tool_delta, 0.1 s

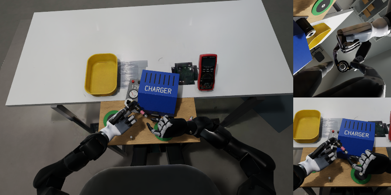R -18 675 195, -89 15 44, -43 -63 -65, 30, tips -6 86 169, -6 140 177, -16 96 119, -34 97 119, -51 98 109. L -82 645 263, 69 -49 53, 18 83 53, 29, tips -14 93 170, -15 146 177, 1 103 121, 22 107 121, 38 109 117. Camera 853, -4 91 40, 100 5 0

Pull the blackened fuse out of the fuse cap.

R498501502499500500498t500500500i500500500 L500500500500500500483t500500500i500500500
